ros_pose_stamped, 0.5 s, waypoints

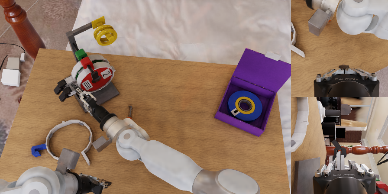R 613 289 201, 59 81 -2, 0 2 100, 37. L 320 101 155, 28 -41 -87, -26 -90 35, 0. Camera 154 -41 1076, 47 8 -88, 16 -99 0
right_pose: {position: {x: 0.6128, y: 0.2887, z: 0.2011}, orientation: {x: 0.214, y: 0.680, z: 0.665, w: 0.223}}
right_gripper: {position: 0.0374}
left_pose: {position: {x: 0.3203, y: 0.1007, z: 0.1548}, orientation: {x: 0.961, y: -0.099, z: 0.165, w: 0.198}}
left_gripper: {position: 0.0000}

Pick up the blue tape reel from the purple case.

right_pose: {position: {x: 0.5968, y: 0.2652, z: 0.2002}, orientation: {x: 0.215, y: 0.681, z: 0.664, w: 0.223}}
right_gripper: {position: 0.0378}
left_pose: {position: {x: 0.3204, y: 0.1006, z: 0.1548}, orientation: {x: 0.961, y: -0.100, z: 0.165, w: 0.197}}
